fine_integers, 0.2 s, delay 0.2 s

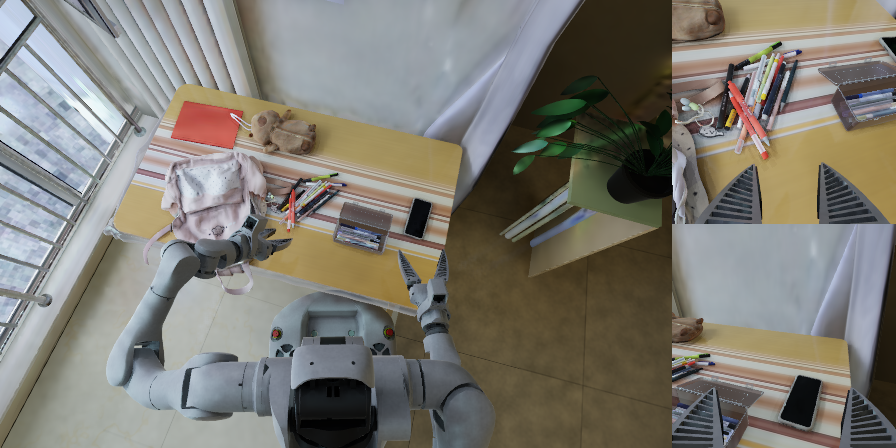R 335 -265 198, 93 -1 -38, 0 -100 1, 119. L 417 168 116, 41 -42 -81, -54 -83 16, 58. Camera 52 2 1277, 33 -1 -94, -1 -100 1
33458,-26529,19767,26008,7,17486,11855,41681,16753,11573,26304,-7094,7561,5837

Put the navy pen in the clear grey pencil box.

33458,-26529,19767,26008,7,17486,11855,47919,16598,11628,28248,-9604,4655,2914
